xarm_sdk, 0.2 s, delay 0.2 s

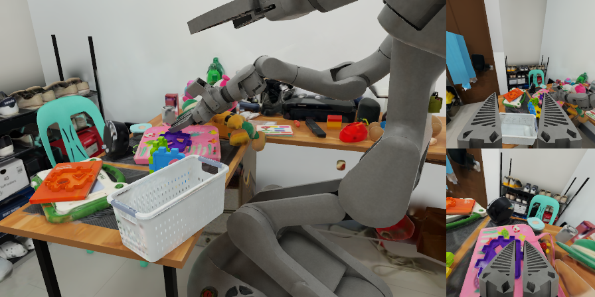R 700 47 86, 80 22 -56, 40 -89 22, 20. L 269 344 455, 94 3 -34, 3 -100 0, 119. Camera -112 841 489, 55 -73 -40, -80 -60 -1
right.set_servo_cartesian([699.8, 47.3, 86.1, 158.4, -53.1, 41.9])
right.set_gripper_position(143)
left.set_servo_cartesian([269.3, 344.4, 455.5, 180.0, -70.2, 1.6])
left.set_gripper_position(845)

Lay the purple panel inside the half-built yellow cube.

right.set_servo_cartesian([706.6, 47.7, 76.4, 157.9, -53.1, 42.1])
right.set_gripper_position(152)
left.set_gripper_position(844)
